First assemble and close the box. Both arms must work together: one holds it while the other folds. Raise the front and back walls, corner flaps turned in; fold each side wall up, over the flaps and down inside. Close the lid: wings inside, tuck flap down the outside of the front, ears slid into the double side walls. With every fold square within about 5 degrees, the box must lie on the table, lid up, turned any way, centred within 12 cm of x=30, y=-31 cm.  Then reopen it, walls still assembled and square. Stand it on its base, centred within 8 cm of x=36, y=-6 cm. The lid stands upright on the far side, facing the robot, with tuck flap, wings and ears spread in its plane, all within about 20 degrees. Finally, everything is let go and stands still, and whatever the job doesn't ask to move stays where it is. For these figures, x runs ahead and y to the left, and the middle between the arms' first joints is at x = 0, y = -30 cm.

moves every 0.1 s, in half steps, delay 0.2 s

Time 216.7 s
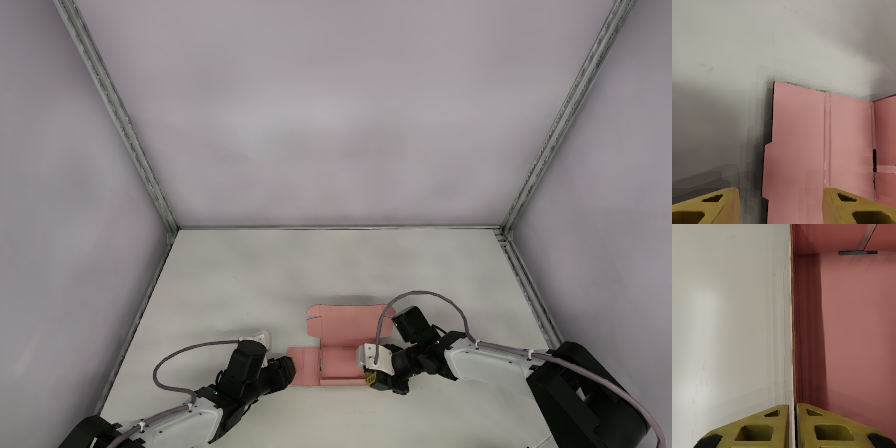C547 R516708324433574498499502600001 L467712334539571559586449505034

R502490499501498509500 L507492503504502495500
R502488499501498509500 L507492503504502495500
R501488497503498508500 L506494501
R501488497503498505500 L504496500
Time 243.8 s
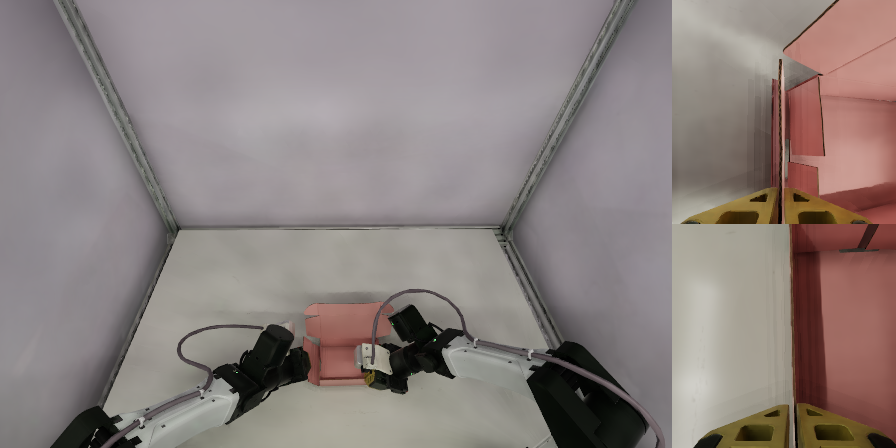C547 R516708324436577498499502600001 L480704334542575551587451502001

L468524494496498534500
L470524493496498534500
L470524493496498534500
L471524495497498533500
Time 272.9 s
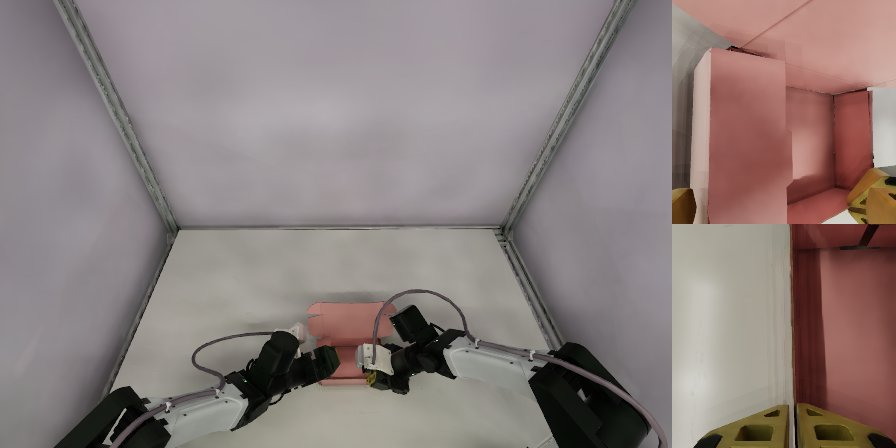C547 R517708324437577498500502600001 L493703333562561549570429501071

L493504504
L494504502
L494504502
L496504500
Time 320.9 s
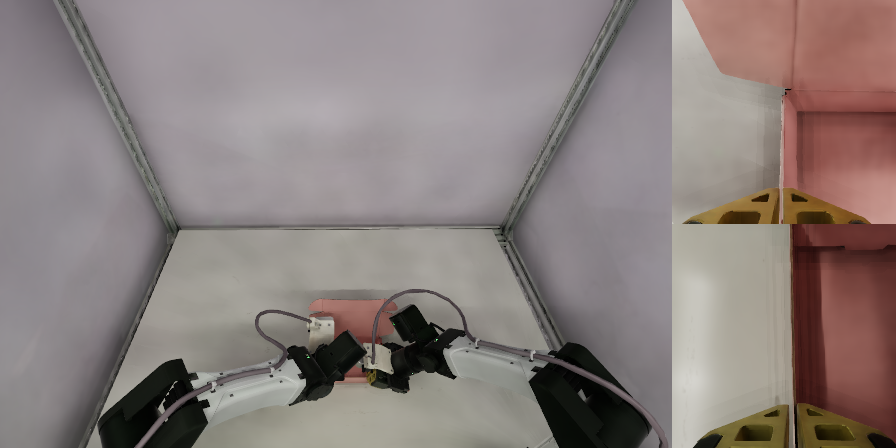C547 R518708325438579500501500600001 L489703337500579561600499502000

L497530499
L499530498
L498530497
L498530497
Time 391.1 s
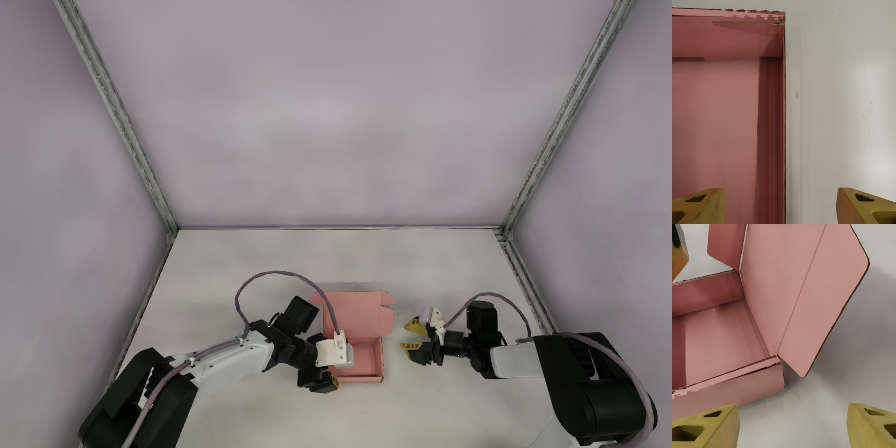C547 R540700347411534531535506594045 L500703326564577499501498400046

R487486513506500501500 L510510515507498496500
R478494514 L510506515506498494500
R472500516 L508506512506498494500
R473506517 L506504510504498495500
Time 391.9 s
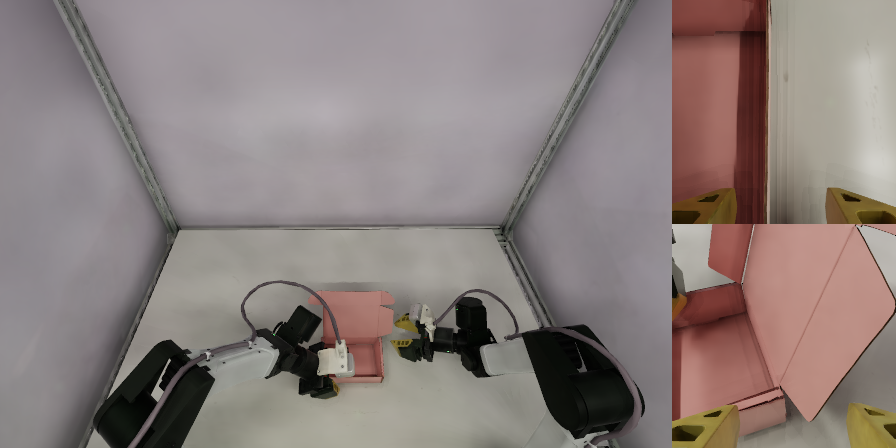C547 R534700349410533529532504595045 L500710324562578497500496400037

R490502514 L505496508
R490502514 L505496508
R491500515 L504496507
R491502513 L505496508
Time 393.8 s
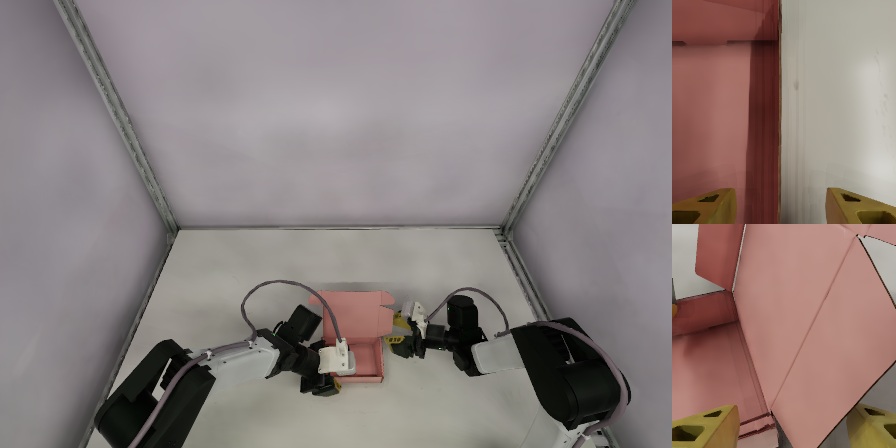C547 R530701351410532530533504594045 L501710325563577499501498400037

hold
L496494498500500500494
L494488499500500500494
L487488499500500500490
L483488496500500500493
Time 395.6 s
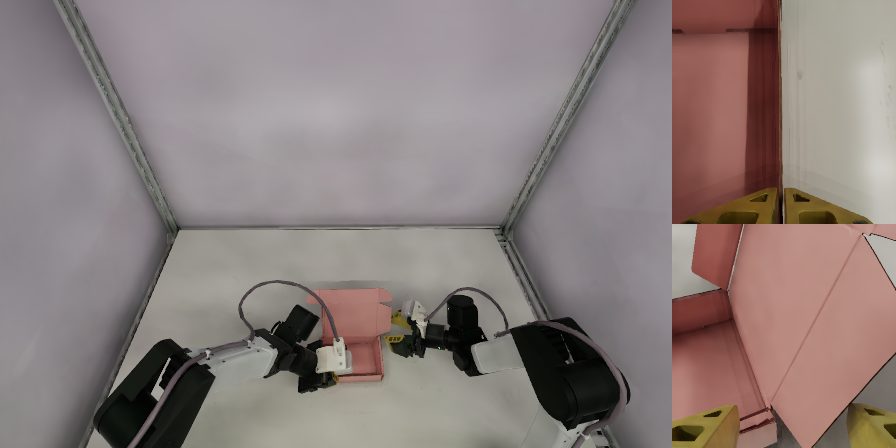C547 R530701352411532531534503594045 L499711326563578499503497400001

L500486496
L501492497
L501496497
R496506493500504500500 L502496499
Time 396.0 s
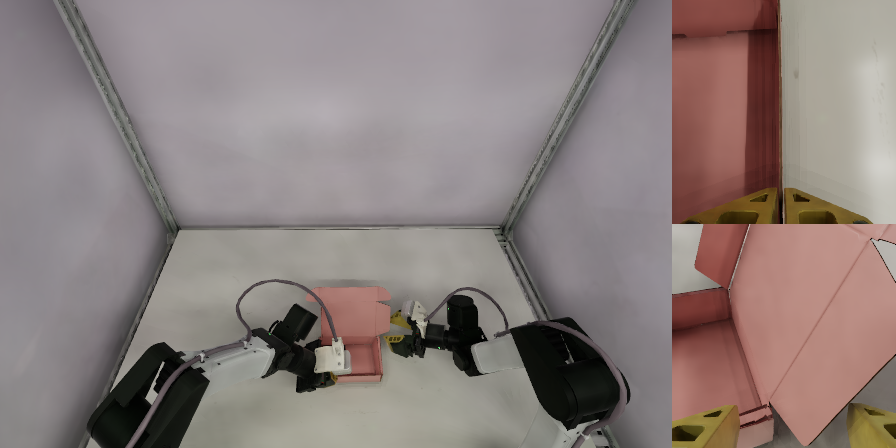C547 R530701352411532531534503594045 L498709325563578500502498400001

R490512485500508500500 L502496499
R492510477499522498493 L502496499
R499508472497534495493 L502496499
R501496480496546493491 L502496499
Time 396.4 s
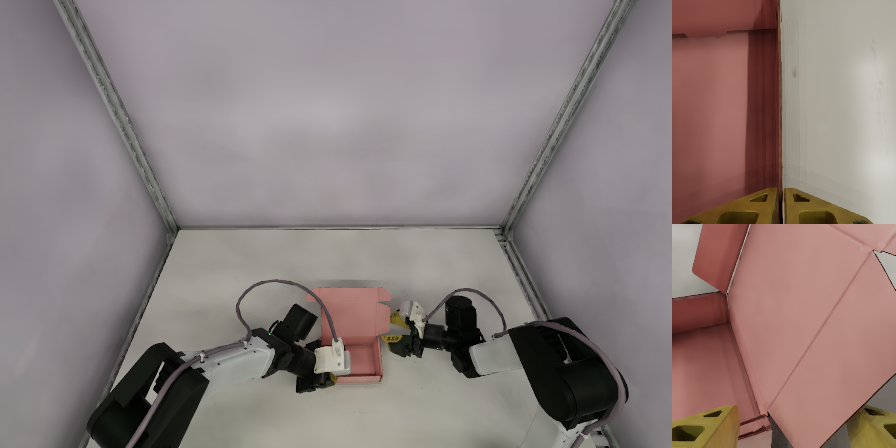C547 R528701351411532533536502593044 L498709325563578499501498400001

R504472495502556492495 L502496499
R507464507506554494495 L503494501
R512474511501548494500 L503496501
R519484514498544494500
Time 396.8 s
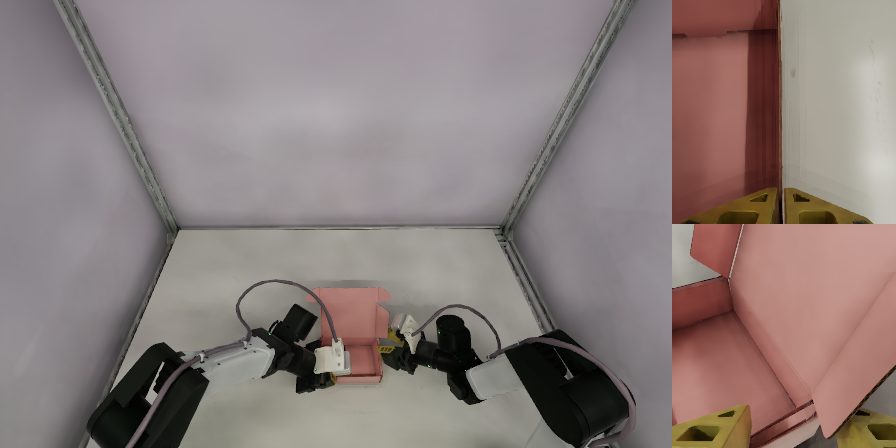C547 R525703345419538545550504586034 L498709325563578499501498400001

R520490509496542493500
R520496501495540492500
R521502499491538489500
R522506498488538489494
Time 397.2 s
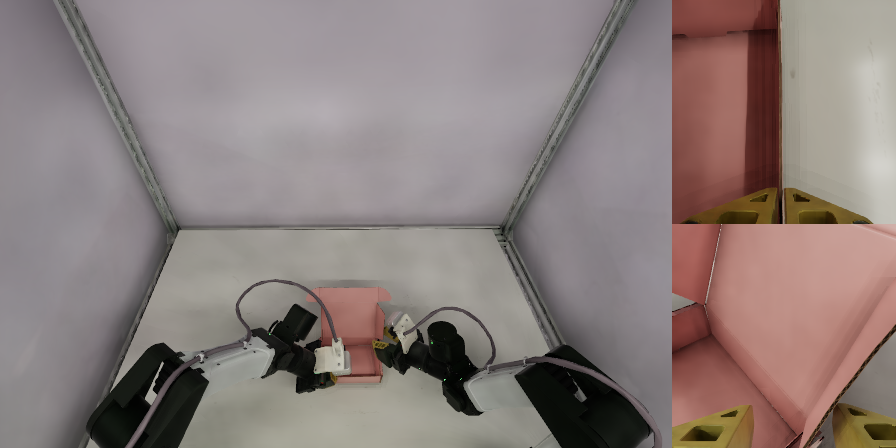C547 R523699346428539557563502578033 L498709325563578499501498400001

R523504499488538489494
R519500504489538490494
R517492508492538491500
R515486512493538493500
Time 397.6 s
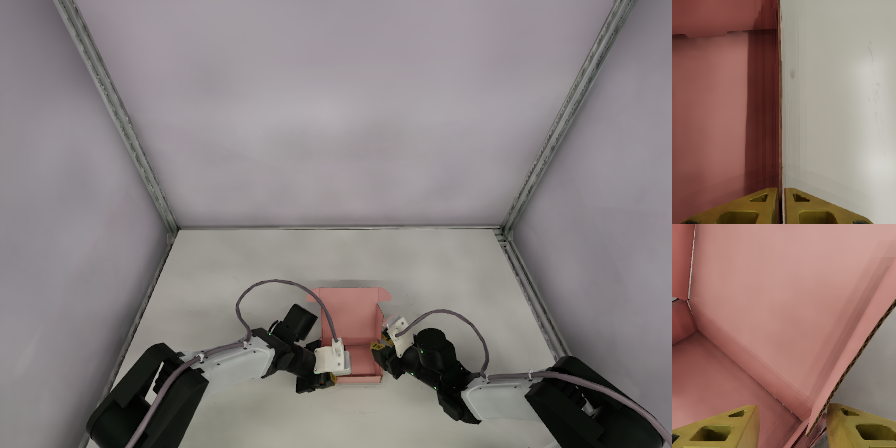C547 R523701344440547565574502567027 L498709325563578499501498400001

R516480514493538493500
R516482514493538493500
R518482513493538493500
R518484510493538493495
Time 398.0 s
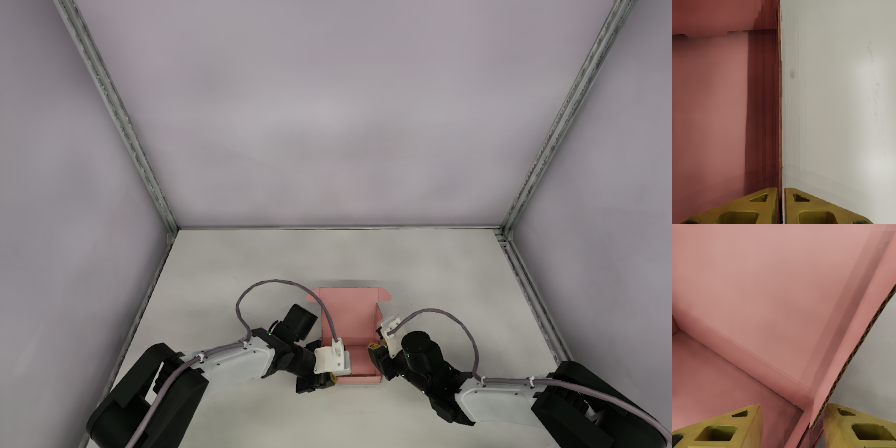C547 R522702344450553569582502557025 L498709325563578499501498400001

R519486507490538492495
R519488507490538492500
R520490506490538492500
R522498505487538491500
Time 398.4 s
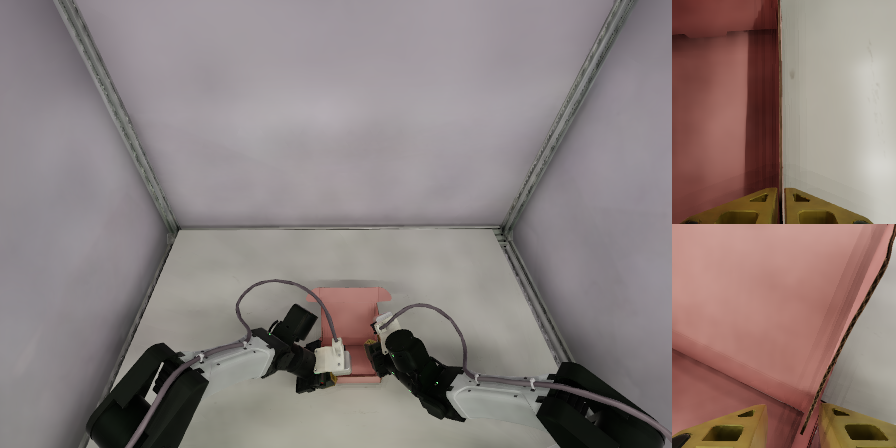C547 R521700345464558573590502543020 L498709325563578499501498400001

R524504504486538490500
R524510504481544489500
R524512501477550486500
R525510498478554488500
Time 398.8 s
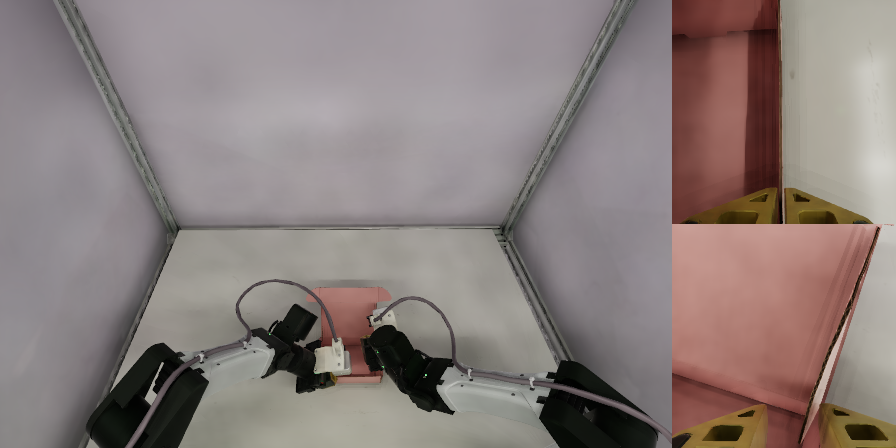C547 R519698346475562574595504529020 L498709325563578499501498400001

R532510494478554488500
R540514491482544487500
R541514490486534485500
R541510490491524487500
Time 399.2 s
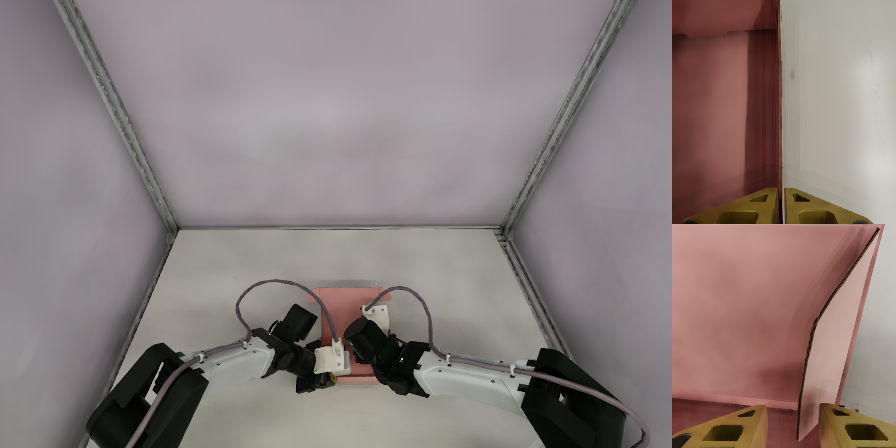C547 R516698347490570571599506509020 L498709325563578499501498400001

R535506492496516486500
R530502495499510487500
R525498498501508487500
R522498500502506489500
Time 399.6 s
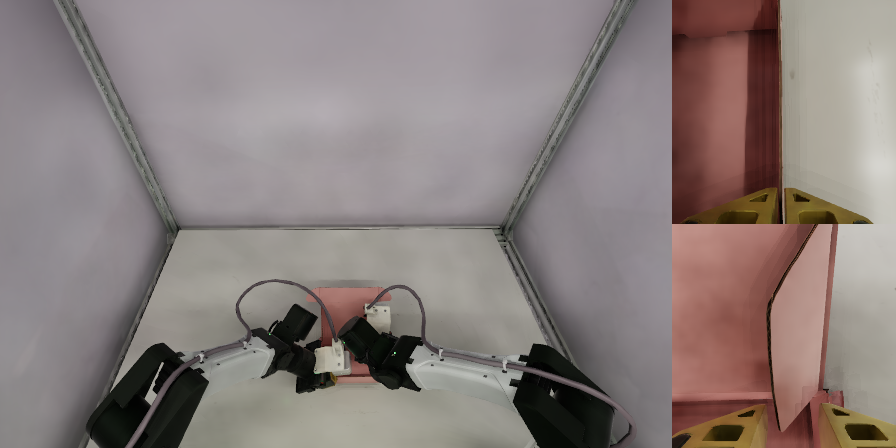C547 R519699346498573568600505499020 L498709325563578499501498400001

R520496501502506489500
R520496501502504489500
R520496501501504490500
R519496500501504490500
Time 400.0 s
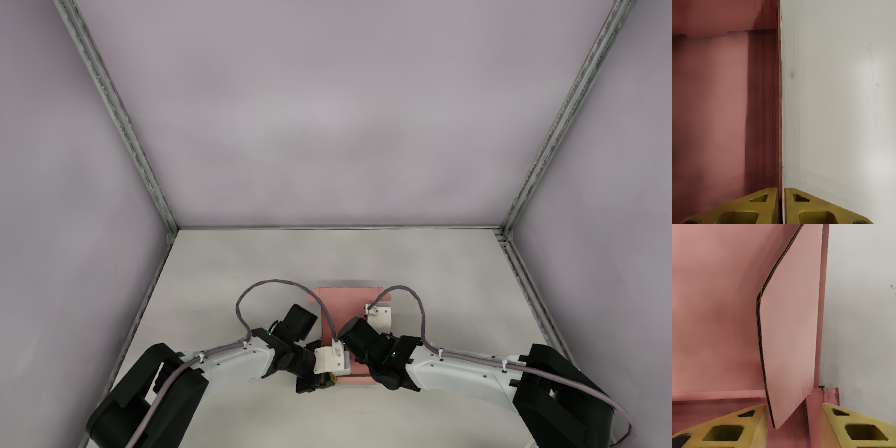C547 R519700346498573568600504498020 L498709325563578499501498400001

R519496500502504489500
R520496501502504489500
R520496501501504490500
R520496501501504490500
R520496501501504490500
R520496501501504490500
R520496501502504489500
R517496501501504490500
R514496500502504492500
R511496502501502494500
R510498501
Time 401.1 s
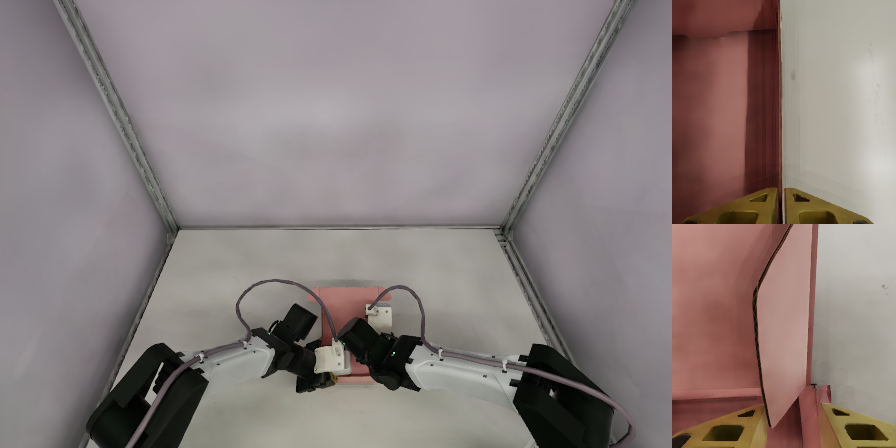C547 R520699346501574568600502497020 L498709325563578499501498400001

R510500501
R510498501
R510500501
R510500501
R510500501
R510498501 L499502498
R510498501 L499504498
R510500501 L497506499
R510500501 L497508499498500501500
R510500501 L498510497
R508500502 L496514498
R510498501 L496516498
R511498502 L496518498
R512496504 L496518498
R512496507 L496518498
R510494505 L495518496
R510494505 L495518496
R510492505 L495518496
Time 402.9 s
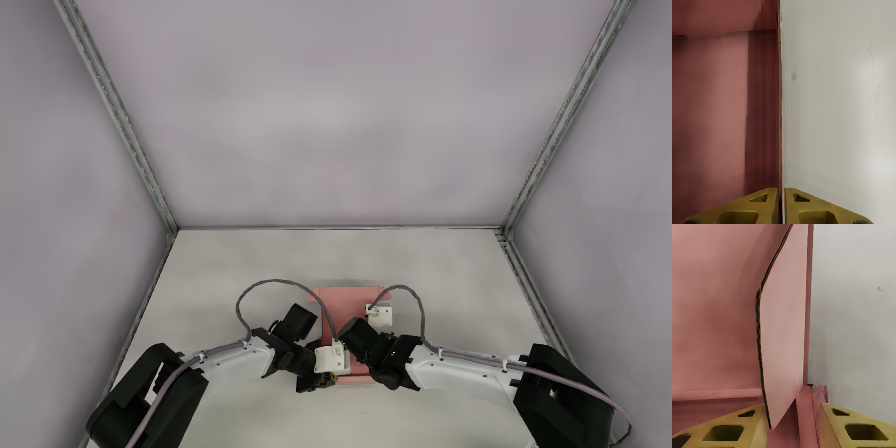C547 R521699346502573568600501497020 L499708325563577499501498400001

R512492507 L494518494
R512492507 L494518494
R512492507 L494518494
R512492507 L494518494
R510492505 L494518494
R510492505 L493518493
R510492505 L495518492495500503500
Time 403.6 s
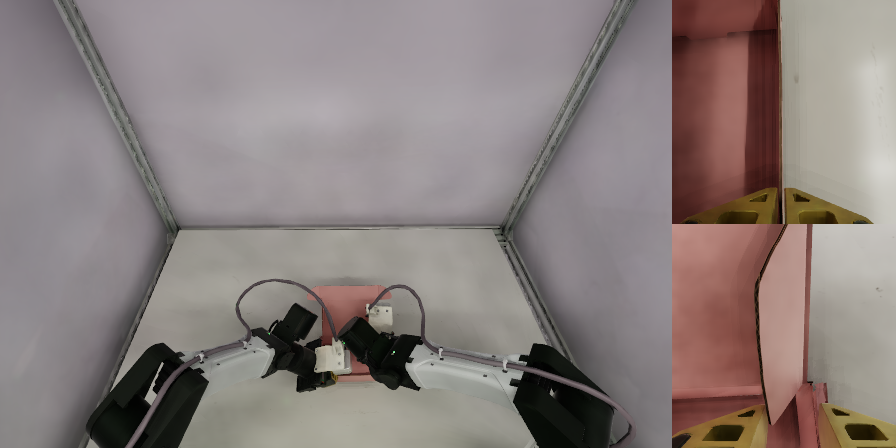C547 R521699346502573568600501497020 L499708326564577500501499400001

R510492505 L496514493
R510492505 L497510495
R508492505 L497508495
R506492501 L497508495
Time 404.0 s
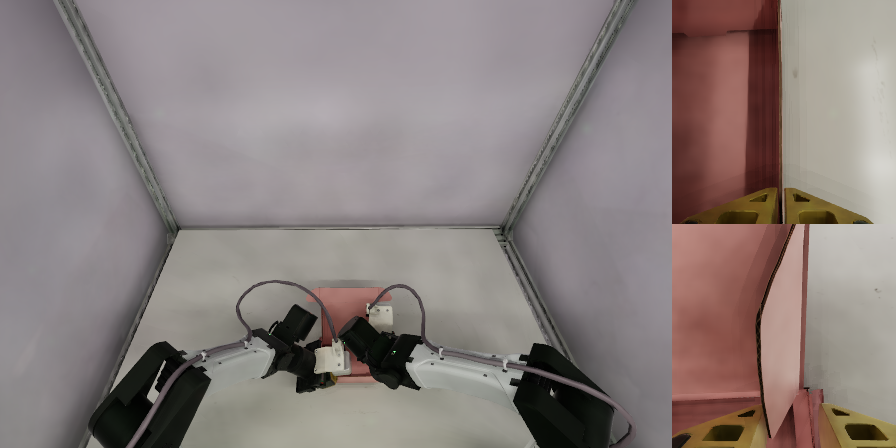C547 R521699346502573568600500497020 L498710325563577499501498400001

R502492499 L497508495
R500492500 L497508495
R500492500 L497508495
R500492500 L497508495
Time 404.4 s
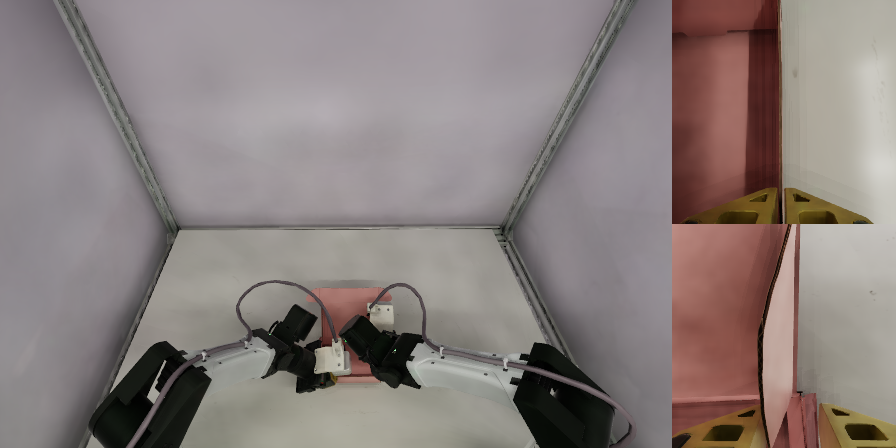C547 R522699347503574568600499497020 L498710325563577499501498400001

R500492500 L497508495
R500492500 L497506495
R500492500 L498504497
R500492500
R500494500
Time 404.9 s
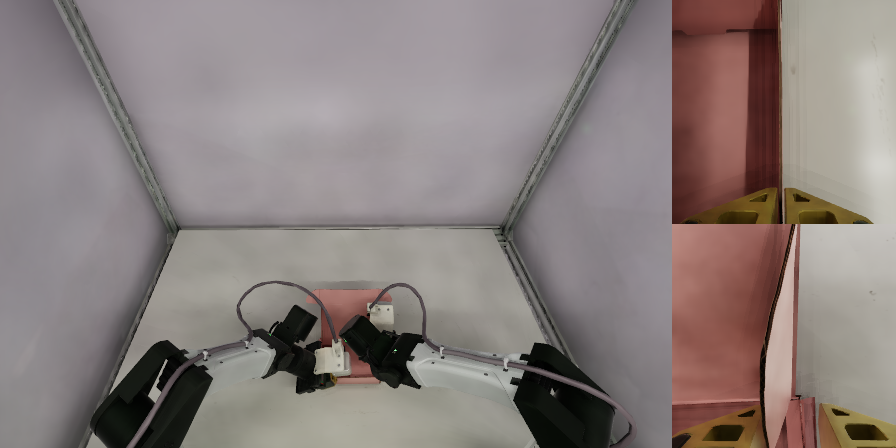C547 R522699347503573568600499497020 L498710325563578499501497400001

hold
hold
hold
R499502498
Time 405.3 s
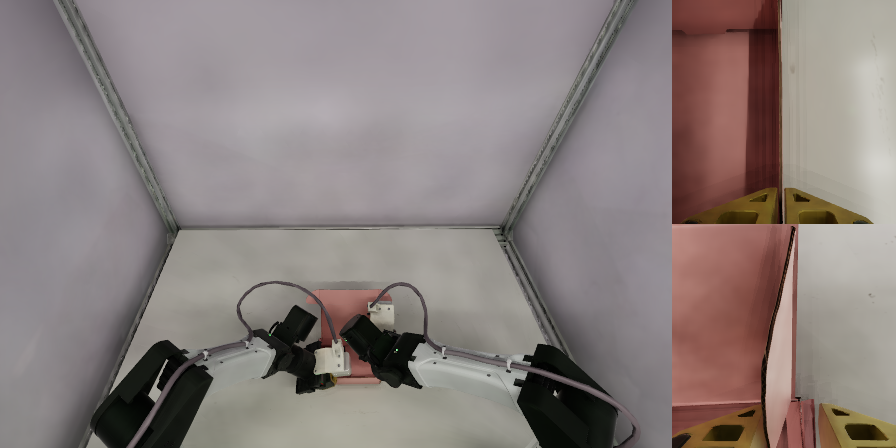C547 R522698347503573568600499497020 L498711325563578498501497400001

R497502499501500497500 L499502498
R496504498
R495504496 L499504498
R493504497
R494504499
R496504500
R496504500
R494504499501500497480
R494504499501500497480
R496504500501500497495
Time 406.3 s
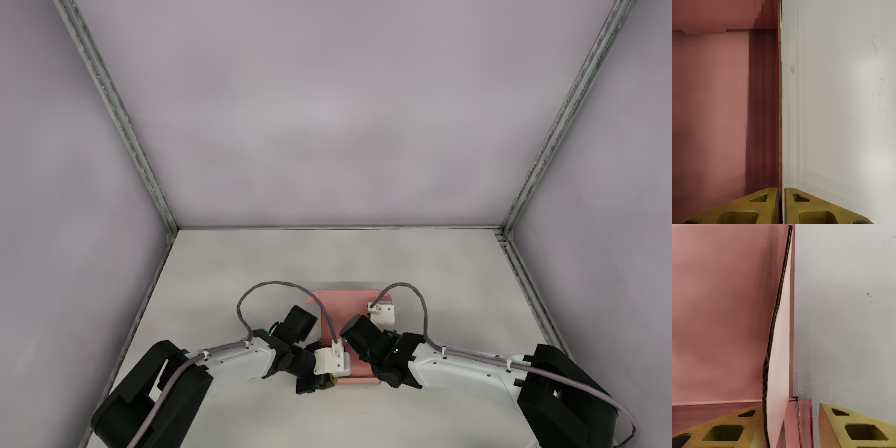C547 R522698347503573568600499497013 L498711325563578498501497400001

R498506501 L499504498
R498506501 L499504498
R498504501 L497504499
R497504499 L497504499
R497506499 L499504498
R498506501 L499502498
R498504501 L497502499
R498506501 L497502499
R497506499 L497504499
R498504501 L497504499
R498504501 L497504499
R498506501 L497504499
R498506501 L496504498
R498504501 L497504499
R497504499 L497502499
R497506499 L497502499
R497506499 L497504499
R498504501 L497504499
R498506501 L496502498
R498504501 L497502499
R498506501 L497502499
R498504501 L497502499
R498506501 L497504499
R497506499 L497504499
R497504499 L497502499
R498504501 L497502499
R498506501 L497504499
R498506501 L497504499
R497506499 L497502499
R498504501 L497502499
hold
R500502500499498498500 L500502500
R499502498499498498534
R497502499499498498534
R495502496500498500521
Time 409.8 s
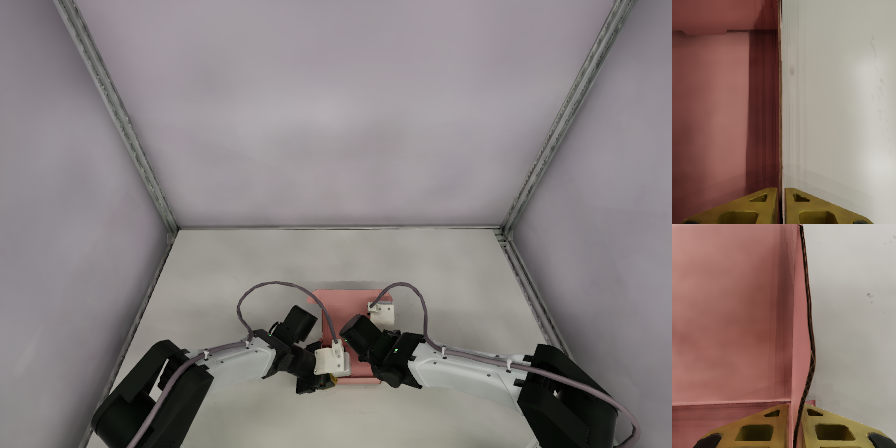C547 R522698347503573568600499497007 L498711325563577498500498400001

R495502496
R496502498
R496502498
R496502498
R495502496
R496506472
R498510444
R501510450
R513530449486498500505
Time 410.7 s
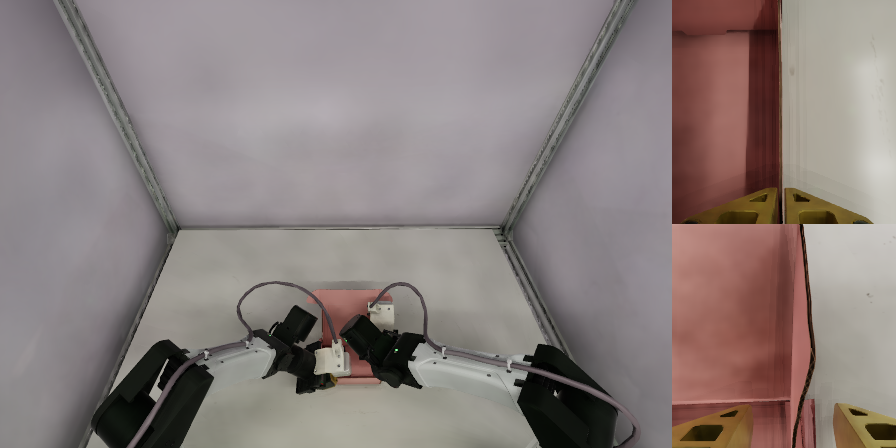C547 R522698347503573568600499497033 L498711325563577498500497400001

R523544462477498501505
R525548465477498501500
R517552470479498501500
R510550479485500503500
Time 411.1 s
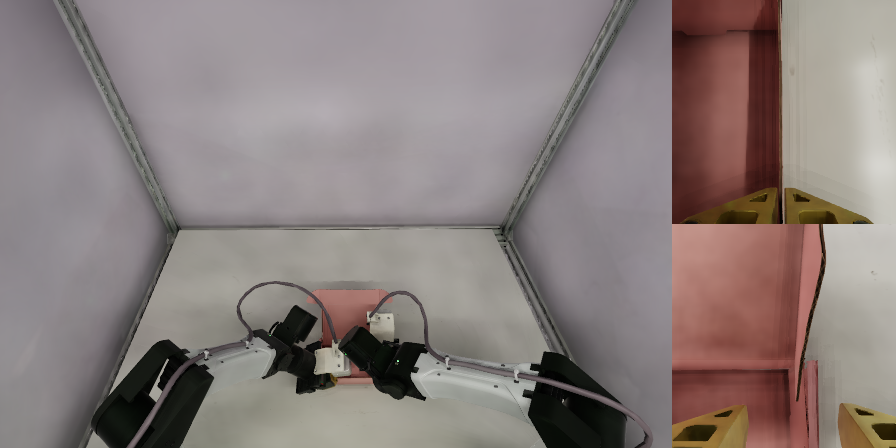C547 R522699340501575566600498500038 L498711325563577498501497400001

R505550482489500502500
R505550485491500504500
R501548490493500504500
R499548491493500504500
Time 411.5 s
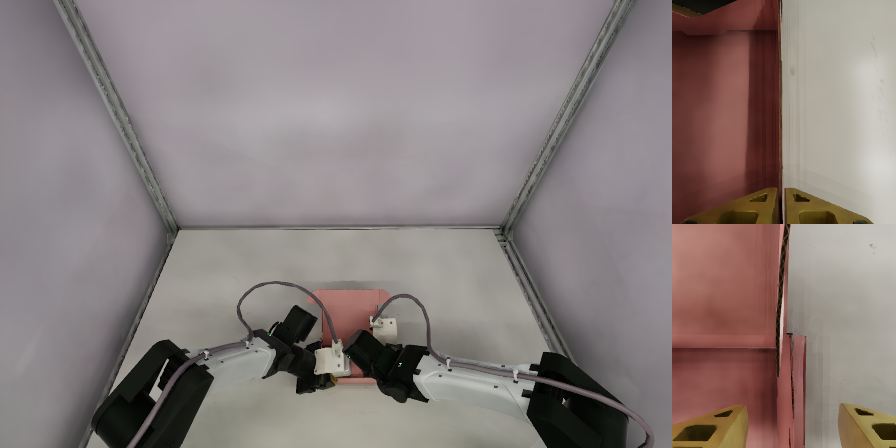C547 R524703338501578563600498501038 L498711325563577498501497400001

R499550491492500503500
R499554491492500503500
R501552490491500501500
R502548489491500501500
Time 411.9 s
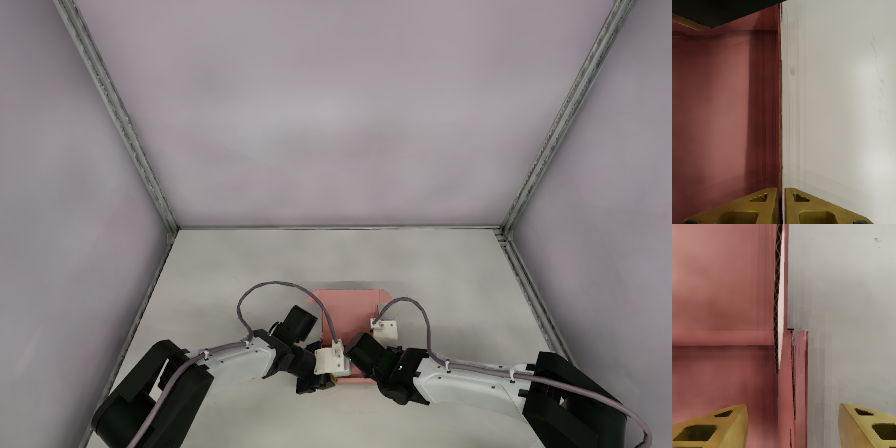C547 R524705338500577563600499501038 L498711325563577498501497400001

R501542490491500501500
R502540489491500501500
R502540489491500501500
R504538488491500501500
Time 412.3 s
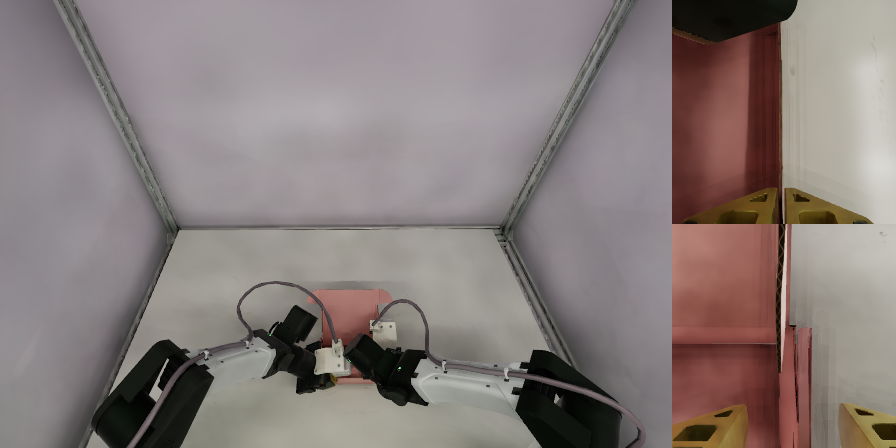C547 R524706338500577563600499501038 L498711325563577498501497400001

R504538488491500501500
R504540488491500501500
R504538488491500501500
R504538488491500501500
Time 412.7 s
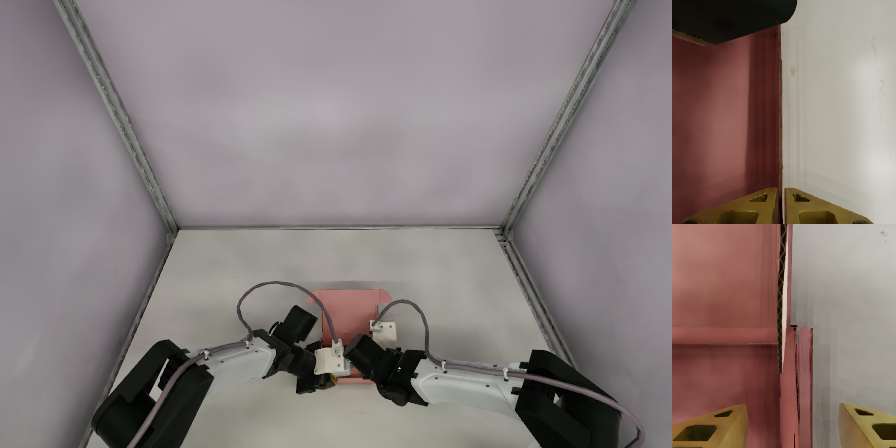C547 R523706339500577563600499501038 L498711325563577498501497400001

R504538488490500499500
R504538488490500499500
R504538488490500499500
R504538488490500499500
R504538488490500499500
R505532490493500500500
R503520493
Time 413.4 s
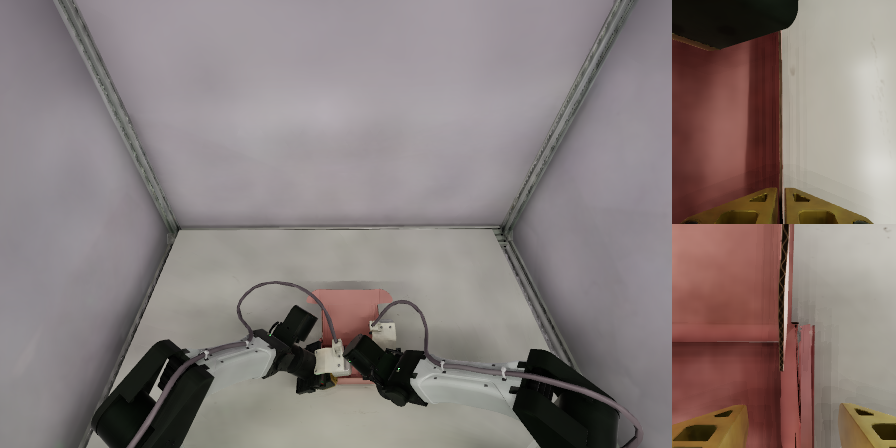C547 R523708338500578562600499501038 L498711325563577498501497400001

R499506498
R497500502
hold
hold
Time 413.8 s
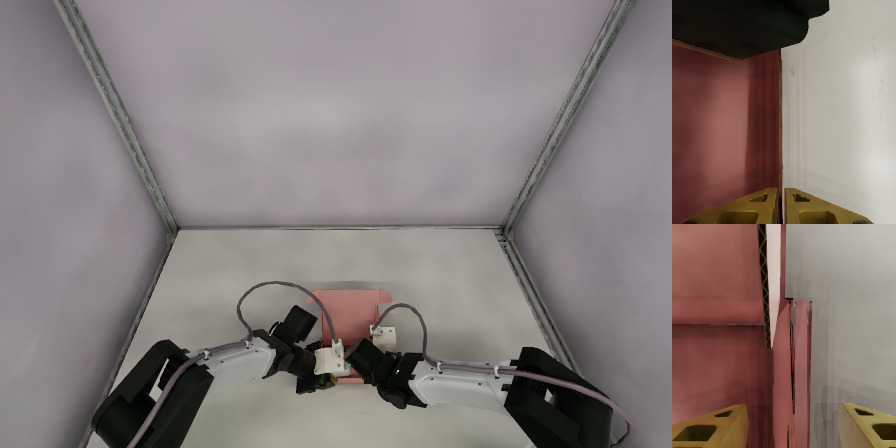C547 R524711337500580560600498502038 L498711325563577498501497400001

hold
R500502500499502503484 L498500501500500500499
R500502500499502503484 L499498503
R502502499498502501483 L500496504502500499499
R502502499500502500492 L502494503
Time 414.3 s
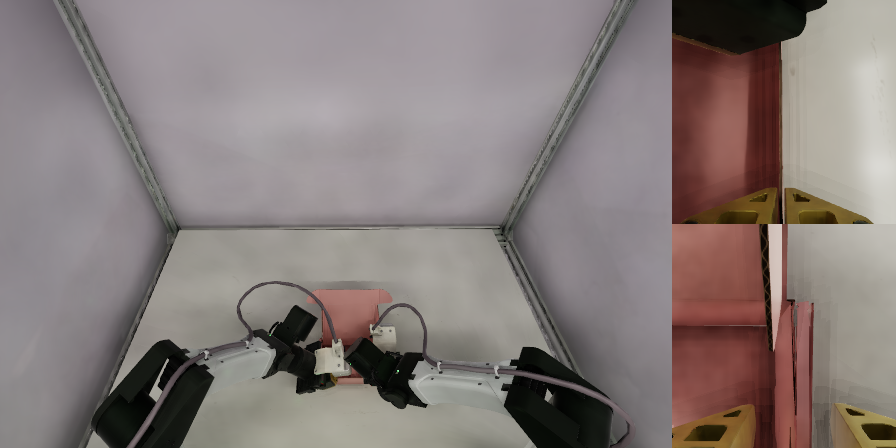C547 R524711337500580560600499502027 L498711325563577498501497400001

R502502499500500500492 L503492505
R502502499500500500495 L503492505503500498499
R502502499500500500495 L503492505
L503492505
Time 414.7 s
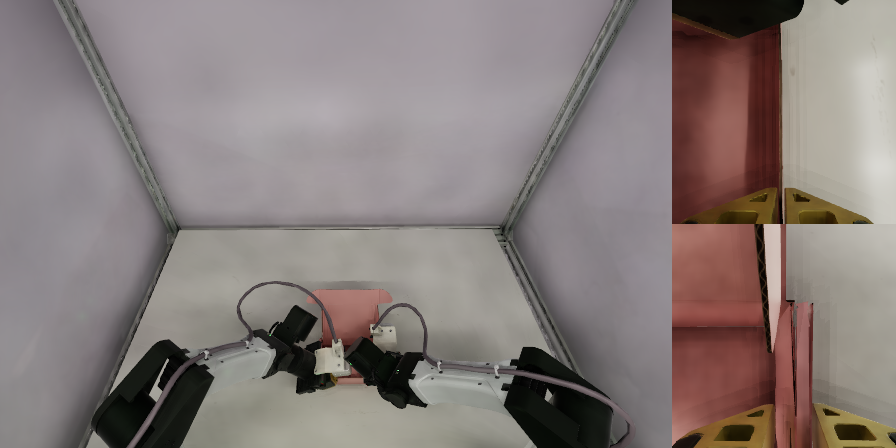C547 R524711337500580560600500501012 L498711325563577498501497400001

L503492505
L503492505
L503492505
L503492505
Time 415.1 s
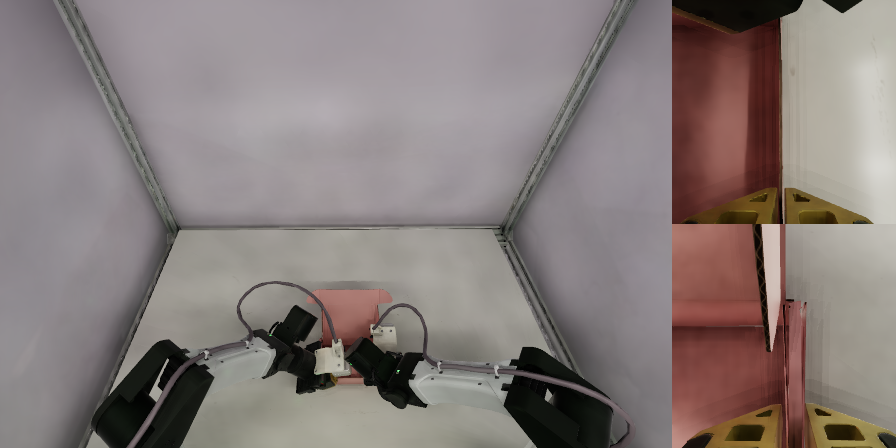C547 R524711337500580560600500501007 L498711325563577498501497400001

L503492505
L503492505
L503492505
L503492505
L503492505
L503492505
L503492505
L503492505
L503494505
L503494505
L502494503
L501496502
L500498500502500499499
L500500500
L499500498500500500499
L501502497
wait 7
R500502500
R500502500500498500527
R500502500500498500527
R498500501500498500515 L498502497
R492496503 L497502495
